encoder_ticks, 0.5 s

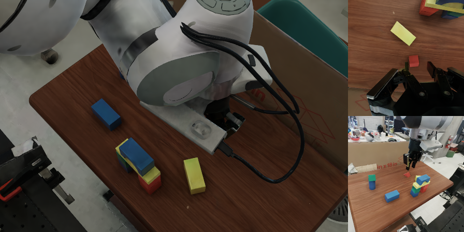R joints 15 36 -16 -112 16 147 -22, 612 -4 72, 0 0 -100, -20 98 0, 49. Camera 328 -243 792, 31 36 -88, 75 -66 0
2223,2462,1868,773,2228,3717,1798,49

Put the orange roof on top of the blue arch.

2202,2510,1887,823,2231,3720,1749,49
